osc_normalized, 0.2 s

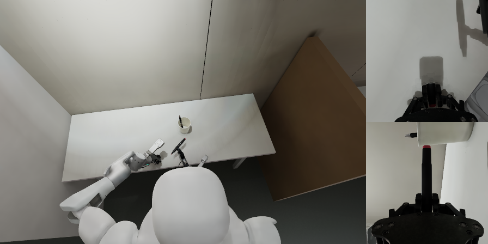R 486 28 93, 93 37 1, 1 0 -100, 15. L 459 162 35, 37 -34 -86, -69 -73 0, 14. Camera 47 24 1247, 48 -3 -88, -8 -100 0

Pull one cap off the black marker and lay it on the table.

[0.000, 0.000, 0.000, 0.000, 0.000, 0.000, 1.00, 0.002, 0.002, -0.060, 0.000, 0.000, 0.000, 1.00]
